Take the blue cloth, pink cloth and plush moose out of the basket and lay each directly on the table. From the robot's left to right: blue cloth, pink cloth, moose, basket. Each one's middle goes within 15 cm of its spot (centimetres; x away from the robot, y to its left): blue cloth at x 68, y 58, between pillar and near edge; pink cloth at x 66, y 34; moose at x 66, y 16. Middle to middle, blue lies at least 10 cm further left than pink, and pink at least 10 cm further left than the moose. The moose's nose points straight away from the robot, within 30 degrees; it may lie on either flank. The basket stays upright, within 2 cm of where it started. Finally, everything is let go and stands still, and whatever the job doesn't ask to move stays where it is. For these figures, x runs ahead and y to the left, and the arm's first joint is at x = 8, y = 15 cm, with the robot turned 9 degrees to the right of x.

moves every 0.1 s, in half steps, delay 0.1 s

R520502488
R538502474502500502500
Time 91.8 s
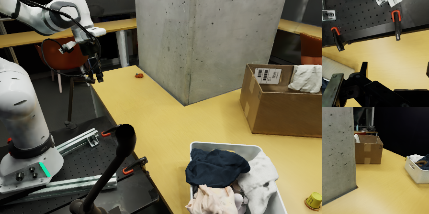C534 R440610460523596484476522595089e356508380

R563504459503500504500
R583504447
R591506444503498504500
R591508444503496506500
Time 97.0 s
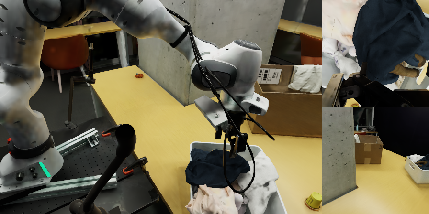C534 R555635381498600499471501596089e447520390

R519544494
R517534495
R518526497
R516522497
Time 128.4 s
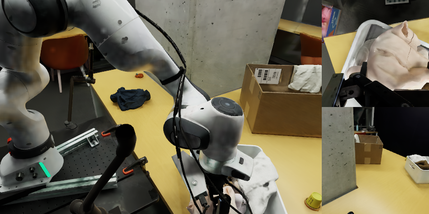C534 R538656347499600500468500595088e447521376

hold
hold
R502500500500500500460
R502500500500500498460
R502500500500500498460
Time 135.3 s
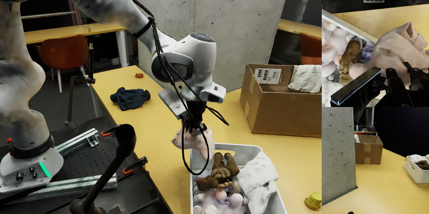C534 R528632396498600501460499591017e426506390

R466500568
R465502570499498494490
R463504581499496494490
R467502563499498494490
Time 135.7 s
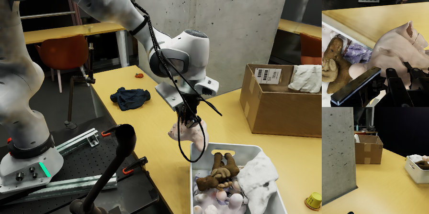C534 R525633407497600500458498591017e425506393

R464504566499498494490
R462508566499498494490
R458510575499496494490
R464508558499498494490
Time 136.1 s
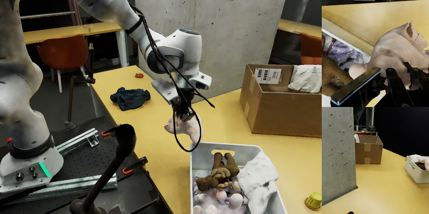C534 R521635418497600500456499590017e425506395

R463510562499498494490
R462514564501498494490
R457518573501496496490
R464516556
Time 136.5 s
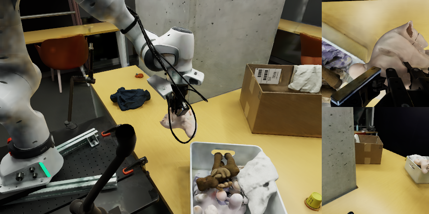C534 R517636429498600500454499589017e424506398

R465520560
R465526562499498496490
R461534573499496496490
R466530557
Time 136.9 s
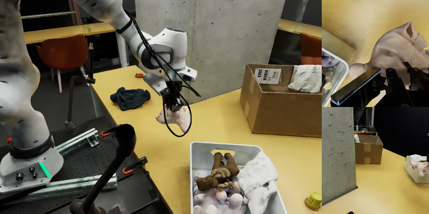C534 R512639439498600500452499588017e424506400

R465534560
R463536560501498496490
R460540569501496496490
R466534554
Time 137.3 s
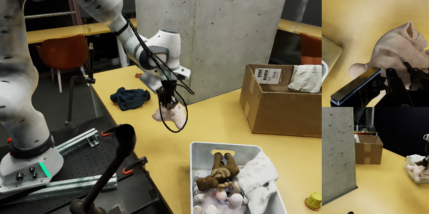C534 R508643449498600499450500587017e426507403

R464534558
R463536560501498496490
R458542569501496496490
R466534554
